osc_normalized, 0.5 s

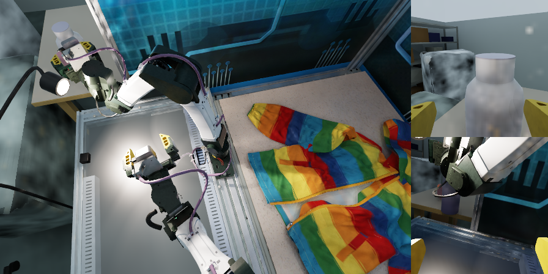R -229 300 179, -20 97 10, 97 18 19, 93. L -410 639 262, -44 87 22, 89 45 2, 77. Camera -129 -4 749, 11 45 -89, 97 -24 0

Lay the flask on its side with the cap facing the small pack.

[0.000, 0.000, 0.000, 0.000, 0.000, 0.000, -1.00, -0.065, 0.243, -0.037, -0.048, -0.081, -0.067, -0.76]
